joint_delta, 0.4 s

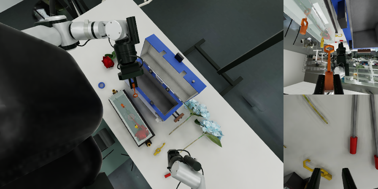R joints -27 -75 51 -94 -71 47 -31, 228 -378 65, -3 9 -100, -54 -84 -6, 35. L joints -43 46 -24 -106 98 82 -30, 273 45 296, -28 -74 -62, 95 -30 -8, 12. Camera 202 -124 894, 12 18 -98, 82 -58 0

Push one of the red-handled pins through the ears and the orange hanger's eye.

R497499531575492468395501 L500500500500500500500489
